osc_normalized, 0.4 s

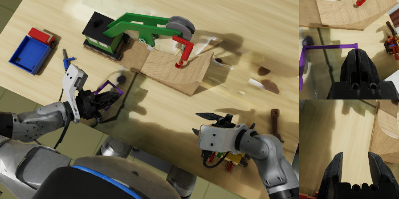R 222 -88 112, 8 74 -67, 92 21 34, 38. L 195 135 114, 71 -57 -40, -26 -75 61, 4. Camera 107 -5 712, 19 9 -98, 43 -90 0

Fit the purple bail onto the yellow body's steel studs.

[-0.098, 0.293, -0.074, 0.330, -0.171, 0.207, 0.09, -0.077, -0.345, 0.018, -0.329, -0.047, -0.282, 1.00]
